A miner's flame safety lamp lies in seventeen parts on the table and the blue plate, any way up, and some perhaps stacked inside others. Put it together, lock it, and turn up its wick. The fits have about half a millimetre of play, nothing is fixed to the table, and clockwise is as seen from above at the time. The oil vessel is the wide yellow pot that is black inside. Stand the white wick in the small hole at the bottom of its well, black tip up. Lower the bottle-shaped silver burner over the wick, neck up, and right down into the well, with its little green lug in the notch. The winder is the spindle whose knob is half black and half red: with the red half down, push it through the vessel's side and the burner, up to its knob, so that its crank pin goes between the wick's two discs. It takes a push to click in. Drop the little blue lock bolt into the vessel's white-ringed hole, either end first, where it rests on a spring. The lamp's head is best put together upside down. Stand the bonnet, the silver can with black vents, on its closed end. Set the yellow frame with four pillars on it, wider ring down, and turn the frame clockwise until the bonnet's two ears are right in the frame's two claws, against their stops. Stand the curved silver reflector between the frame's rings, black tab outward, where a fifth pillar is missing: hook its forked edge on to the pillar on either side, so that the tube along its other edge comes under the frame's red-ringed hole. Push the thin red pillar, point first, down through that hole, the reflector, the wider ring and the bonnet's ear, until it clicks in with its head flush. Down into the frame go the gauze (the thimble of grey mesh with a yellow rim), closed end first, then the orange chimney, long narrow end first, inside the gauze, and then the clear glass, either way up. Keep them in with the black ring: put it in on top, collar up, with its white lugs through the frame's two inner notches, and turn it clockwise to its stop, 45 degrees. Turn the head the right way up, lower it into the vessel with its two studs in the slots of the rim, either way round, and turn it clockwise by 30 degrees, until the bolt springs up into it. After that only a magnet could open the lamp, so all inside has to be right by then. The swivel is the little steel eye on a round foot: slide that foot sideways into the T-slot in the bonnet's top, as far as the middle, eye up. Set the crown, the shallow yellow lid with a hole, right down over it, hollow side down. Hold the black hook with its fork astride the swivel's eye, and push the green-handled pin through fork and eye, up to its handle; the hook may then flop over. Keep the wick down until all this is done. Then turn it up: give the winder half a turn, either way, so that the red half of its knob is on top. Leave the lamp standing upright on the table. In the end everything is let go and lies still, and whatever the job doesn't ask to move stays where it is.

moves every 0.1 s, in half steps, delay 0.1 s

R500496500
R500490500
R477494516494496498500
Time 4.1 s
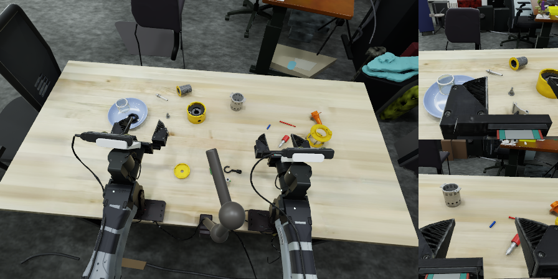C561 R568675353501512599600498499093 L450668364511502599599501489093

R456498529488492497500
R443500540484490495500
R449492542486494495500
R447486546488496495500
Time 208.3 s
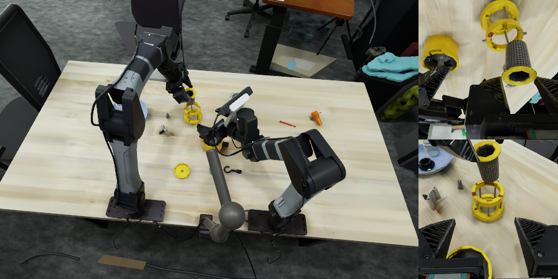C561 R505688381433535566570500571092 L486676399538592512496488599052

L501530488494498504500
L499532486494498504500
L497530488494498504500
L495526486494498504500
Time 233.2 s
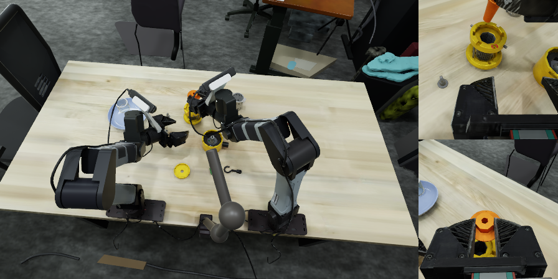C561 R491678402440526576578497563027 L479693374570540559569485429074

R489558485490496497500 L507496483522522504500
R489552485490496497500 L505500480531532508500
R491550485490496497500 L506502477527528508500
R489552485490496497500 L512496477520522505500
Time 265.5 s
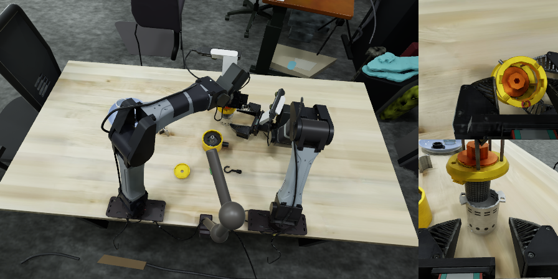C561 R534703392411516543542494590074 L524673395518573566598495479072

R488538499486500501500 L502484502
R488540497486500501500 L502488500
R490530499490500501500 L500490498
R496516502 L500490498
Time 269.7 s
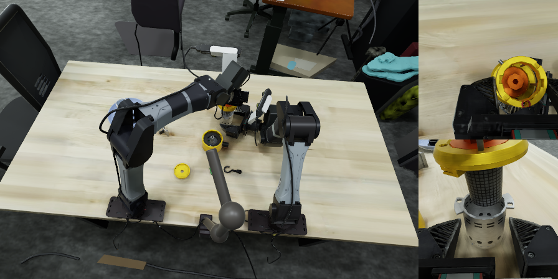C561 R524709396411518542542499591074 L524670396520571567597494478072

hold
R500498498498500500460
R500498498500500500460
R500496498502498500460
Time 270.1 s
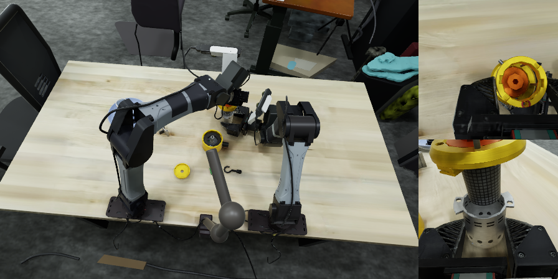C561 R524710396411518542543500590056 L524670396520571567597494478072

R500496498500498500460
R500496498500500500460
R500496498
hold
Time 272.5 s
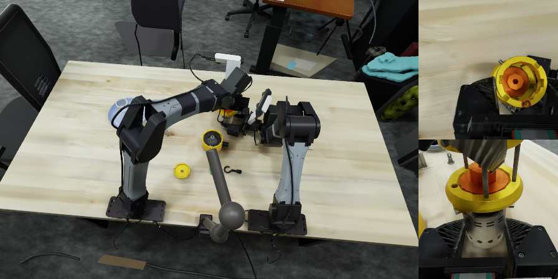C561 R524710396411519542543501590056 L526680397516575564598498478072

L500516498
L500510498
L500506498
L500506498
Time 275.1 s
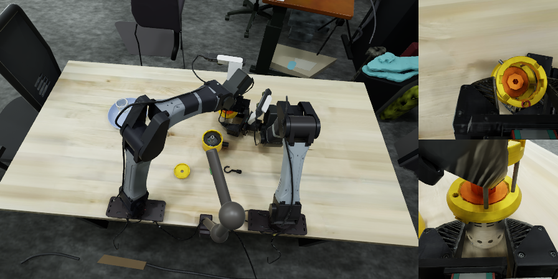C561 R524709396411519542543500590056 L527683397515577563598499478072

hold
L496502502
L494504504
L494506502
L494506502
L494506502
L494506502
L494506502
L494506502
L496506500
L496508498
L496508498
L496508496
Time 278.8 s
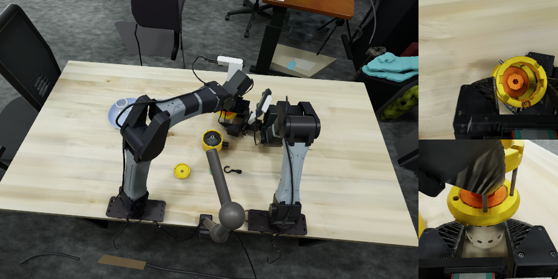C561 R524709396411519542543500590056 L526684396515577562597500477072

L500522500496500504490
L500522500496500504490
L500522500496500504490
L500520500496500504490
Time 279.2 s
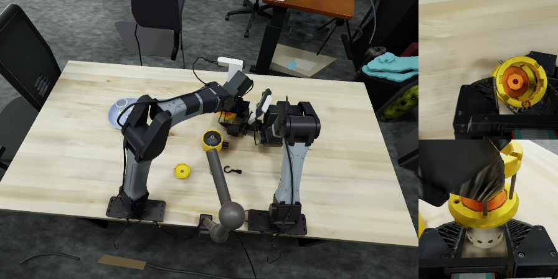C561 R524709396411519542543501590056 L526685397514577562597501477072

L500520500
L500510500498500502490
L500500500
hold
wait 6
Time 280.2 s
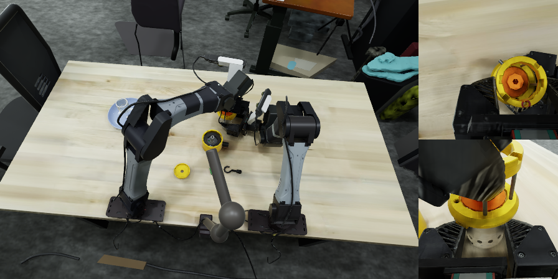C561 R523709396411518542543501591056 L526685396513578561597501477072

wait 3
L500492496502500496490
L497482492501502492490
L497486490502512494490
L499486490502522494490
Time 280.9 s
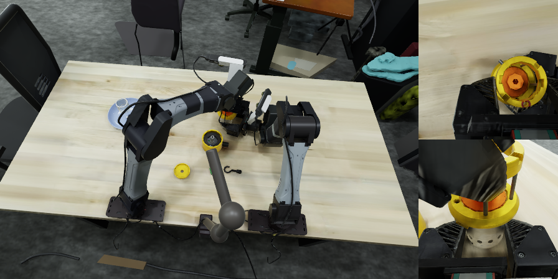C561 R524710396411519542543501590056 L526685397514578561597501477072

L499488488502530496490
L501490486502536496490
L501496484500534498490
L501502484498534500490
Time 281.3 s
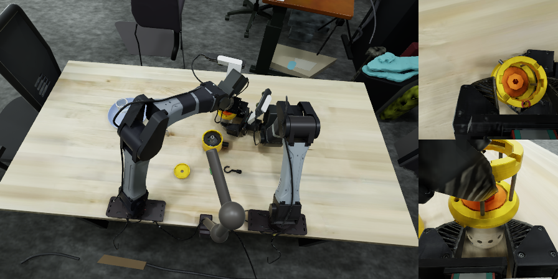C561 R524710396412519543544500590056 L527686397522577559594500465072

L501506484498530500490
L503508484498534498490
R498500496 L505508486500536498490
R498500496 L505506486500538498490
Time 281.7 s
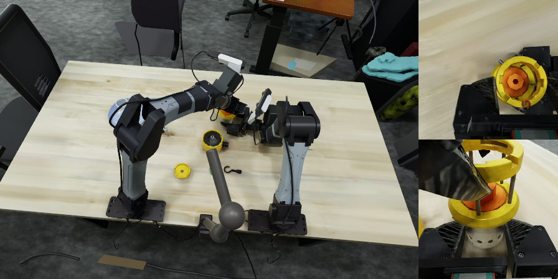C561 R524710397412519543544501590056 L527686397530578556588500453072

R498500494 L505506486500540500490
R496500494 L503506486500540502490
R496500494 L501506486502540504490
R496500494 L501506486502530502490
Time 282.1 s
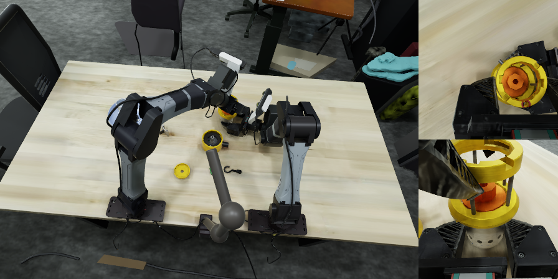C561 R524710397412519544545501589056 L528686397538578550580500439072

R496500494 L499506486502522502490
R496500494 L499506486502514502490
R496500494 L499506488502512502490
R496500494 L499506488502510502490
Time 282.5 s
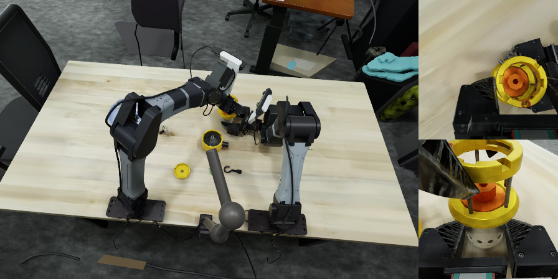C561 R524710397412519544545501589056 L528686397542578547575500434072

R496500494 L499506488502510502490
R496500494 L497506488502508502490
R496500494 L497506488500506502490
R496500494 L497506490500506502490
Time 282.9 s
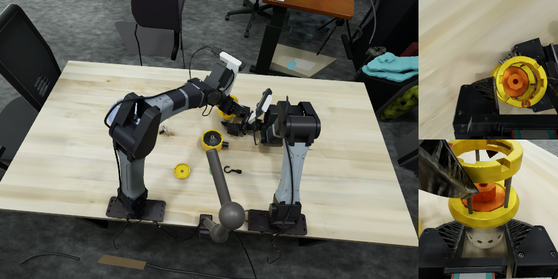C561 R525710397412519544545500589056 L528686397543577548574500433072

R496500494 L497506490500506502490
R496500494 L497506492500506504490
R496500494 L497504492498506504490
R498500494 L500504494498506504490
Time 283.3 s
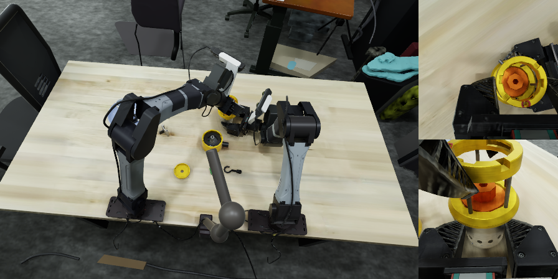C561 R524710397412519544544499590056 L528686397543576548574500433072

R498500494 L500504494500506504490
R498500496 L502504494
R498500496 L502504494
R498500496 L502504494
R498500496 L502504496
R498500496
R498500496 L502502498500504502522
R498500496 L502500498500504502522
L502500500500502500519
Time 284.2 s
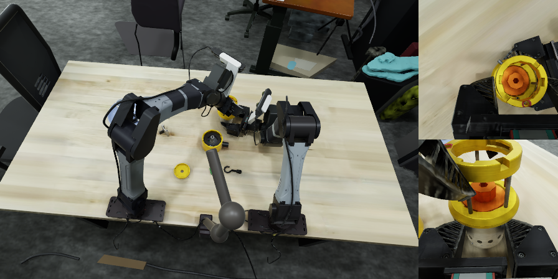C561 R523709395410518540541500591056 L527687396542578546571504429083

R511508519500512496490 L507492512497484488500
R520512531500518494490 L505492512493478484500
R520514531500520494490 L503494510491476485500
R518512531500518494490 L501496508491476487500
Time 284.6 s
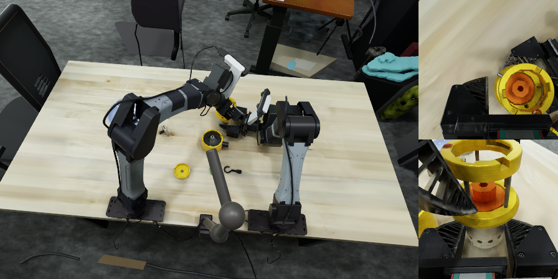C561 R521708393408515535535501594056 L527687395543578545565508424093

R518514527500518494490 L500498506491478487500
R514514521498514494490 L500498506491480489500
R511512515498510496490 L498500502491482491500
R507508510500506498490 L498502502491486493500
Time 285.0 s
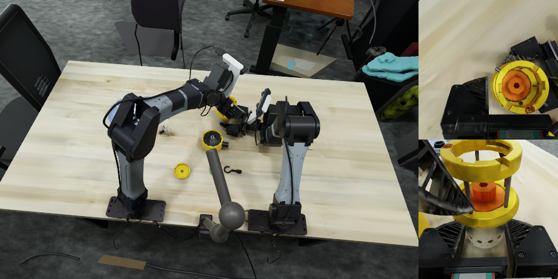C561 R523708395410517540541500591056 L528686396544577546568505427093

R504506504 L498502502494490494500
R502504502 L500502502496494498500
hold
hold
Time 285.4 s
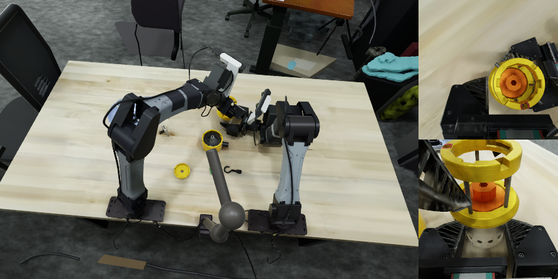C561 R523710396411518542542500591056 L528686396544577546572501431093

hold
L501486512504498500500
L504470522508496497500
L499458516508494497500
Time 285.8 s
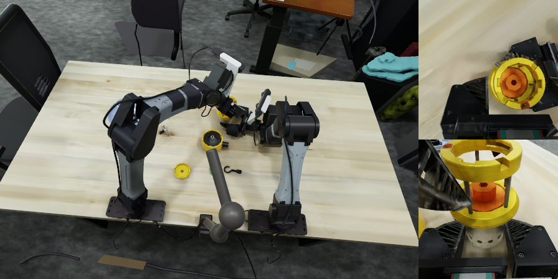C561 R523710396411518542542500591056 L528685396544577547573501431093

L493454509506492498500
L481432491504494500500
L475400482506496498500
L464396469508500493500
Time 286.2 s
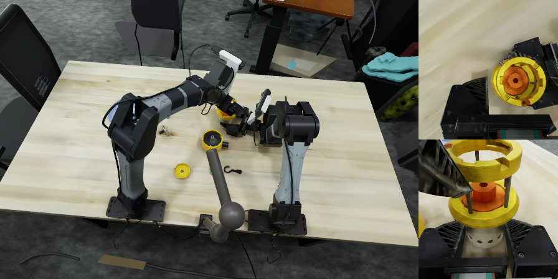C561 R523710396411518542542500591056 L525683395540579546575501434093

L455402459509504489500
L455434457505506492500
L437486459502510496460
L429522461502512498460
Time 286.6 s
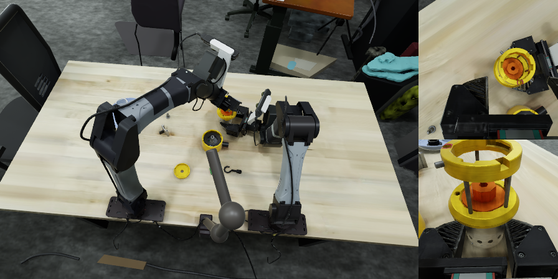C561 R523710396411518542543500590056 L519669391542576550576501434083

L425530465504514496460
L425520465508516493468
L429512465509518491480
L429514463507520491494
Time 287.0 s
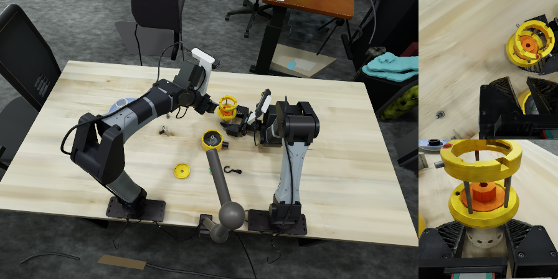C561 R523709396411518542542500591056 L505675387544575550575500434026

L431518461507520491500
L433520459509522491500
L437520459509522491500
L439518458509524491500
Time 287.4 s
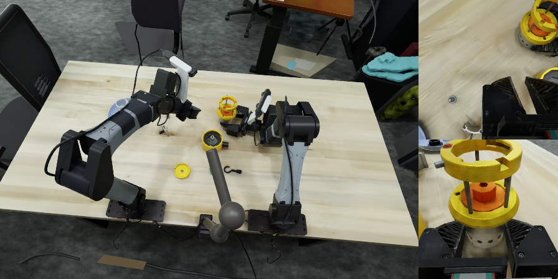C561 R523709396411518542542500591056 L490678384548572550573499432023

L439520458509524491500
L441520458511524491500
L469510466510522493500
L471508466512524493500
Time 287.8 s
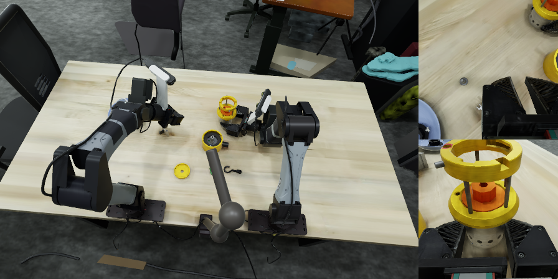C561 R523709396411518542542500591056 L477683380551570550571498430023

L459512463511524491500
L441522458509522491500
L445528456509524489500
L453530457509526487500
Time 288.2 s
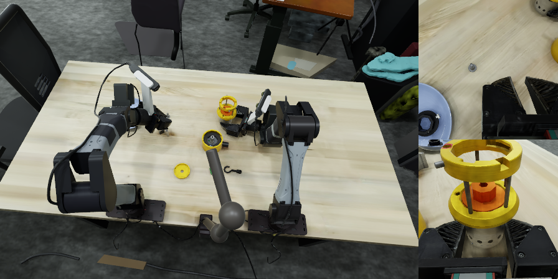C561 R523709396411518542542500591056 L466685377555568550569498427023

L455536459507526485500
L477530466507524487500
L472512476515524491500
L459498483521522490500
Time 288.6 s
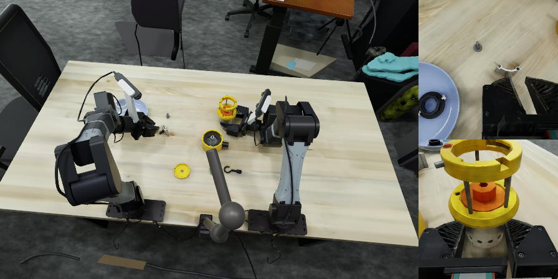C561 R523709396411518542542500591056 L455691373560566546565493424023

L449492492523520492500
L474496504528520494500
L500506506526518494500
L514518501518514493500
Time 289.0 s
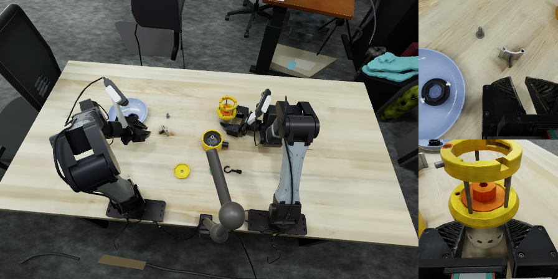C561 R523709396411518542542500591056 L447694370564563544561493421023

L516516495511510491500
L523516492507506489500
L526512500509506491500
L530512500507504491500
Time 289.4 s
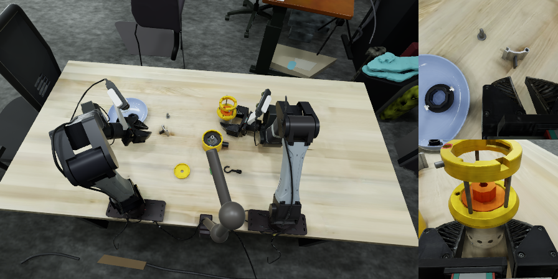C561 R523709396411518542542500591056 L447697372565561545558499419023

L532512496503504490500
L534510493499504490500
L534510495499504490500
L532512496501502490500
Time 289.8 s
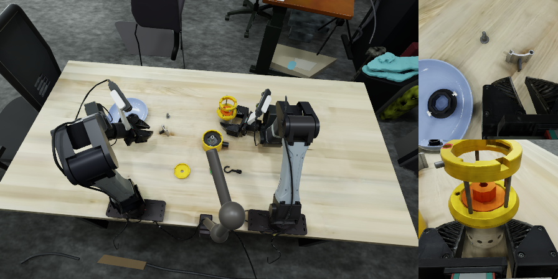C561 R523709396411518542542500591056 L449699374565560547558502418023

L527512490499502490500
L523508484497502490500
L521504486497504490500
L519504487499504492500
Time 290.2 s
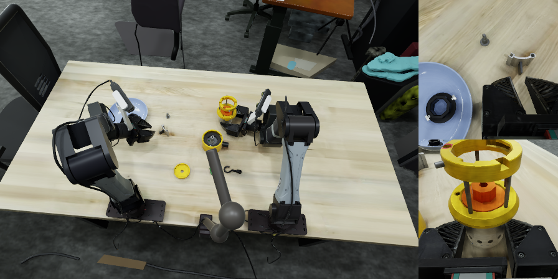C561 R523709396411518542542500591056 L450700375565559548558502419023

L519504489499504492500
L519502489499504492500
L517500491499504492500
L512498493502502494500
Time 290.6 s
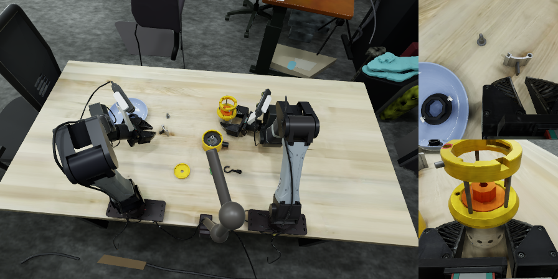C561 R523709396411518542542500591056 L451701374566559547558500418023

L508498495
L504498498
hold
hold
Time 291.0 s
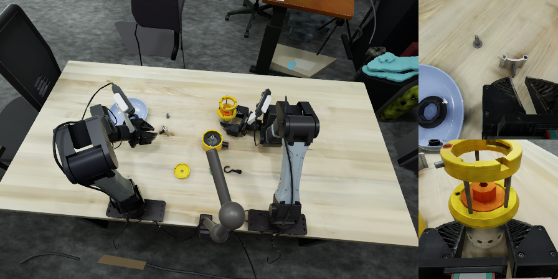C561 R523709396411518542542500591056 L453701373568557546557499418023

hold
hold
L506514506
L513526511
L516534505
